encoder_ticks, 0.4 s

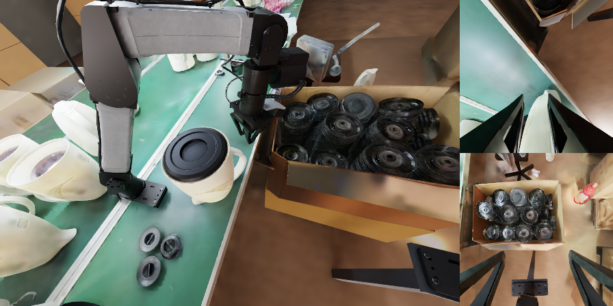R joints -14 77 98 -84 -7 -11, 275 -448 322, 48 0 -88, -1 -100 -1, 98. L joints -57 127 113 -88 0 -16, 208 79 103, -11 17 -98, -67 -74 -6, 38. Camera -87 -17 441, 53 30 -79, 28 -94 -17
1892,2919,3167,1096,1972,1919,98,1399,3497,3335,1052,2046,1869,38

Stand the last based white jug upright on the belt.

1892,2919,3167,1096,1972,1919,98,1375,3527,3362,1044,2081,1862,38
